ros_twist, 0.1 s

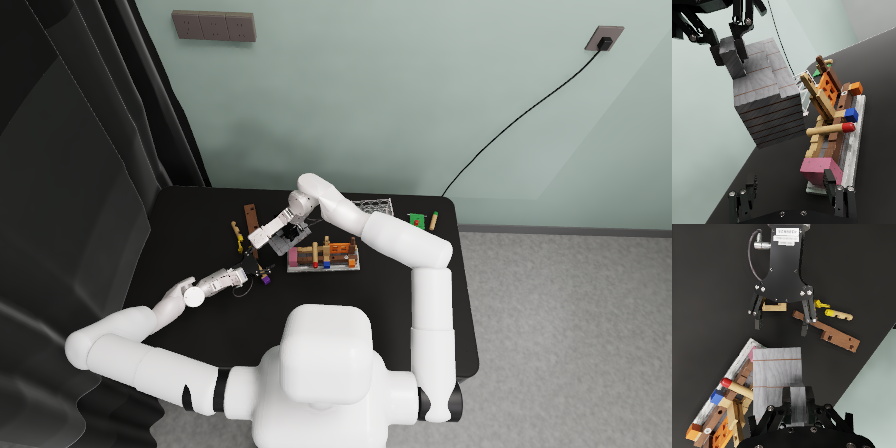R 473 145 285, 14 36 -92, 67 65 35, 14. L 457 208 155, 64 -76 -15, -69 -47 -54, 70. Camera -137 -11 1309, 53 0 -85, 3 -100 3

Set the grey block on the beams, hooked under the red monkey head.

right_twist: {linear: {x: 0.032, y: 0.063, z: -0.028}, angular: {x: 0.22, y: 0.37, z: -0.56}}
right_gripper: {position: 0.000}
left_twist: {linear: {x: 0.002, y: 0.060, z: -0.012}, angular: {x: -0.22, y: 0.50, z: 0.46}}
left_gripper: {position: 0.071}
